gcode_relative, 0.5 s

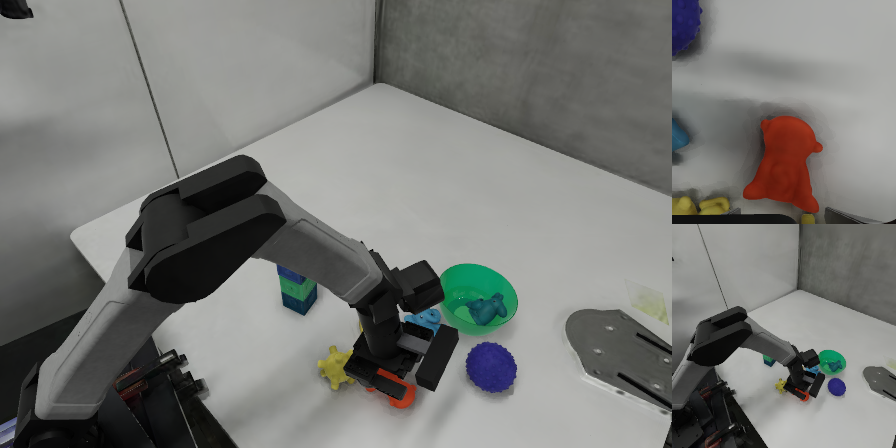R 393 -173 54, 11 -24 -96, -98 -18 -6, 70. Camera 93 -361 718, 53 50 -69, 68 -73 0

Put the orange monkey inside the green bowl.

G91 G1 X5.4 Y-4.0 Z-22.8 A-0.1 B-0.6 C-0.1 S70.2
